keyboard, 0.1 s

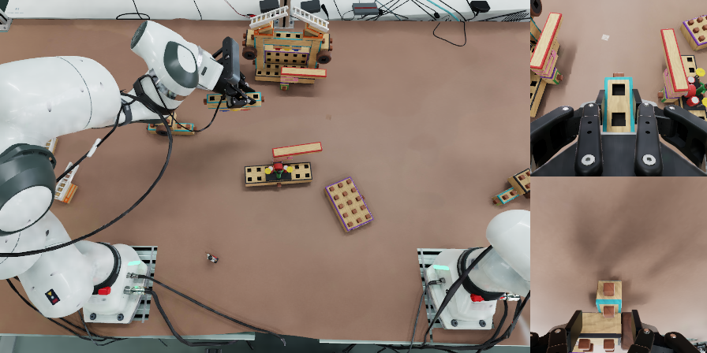R 917 986 342, -63 71 -31, 44 0 -90, 56. L -47 810 528, 65 76 5, 7 0 -100, 32. Camera 1044, -1 95 33, 100 1 0

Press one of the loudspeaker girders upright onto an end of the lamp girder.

R> a5 f6 s3 x1 L> x32
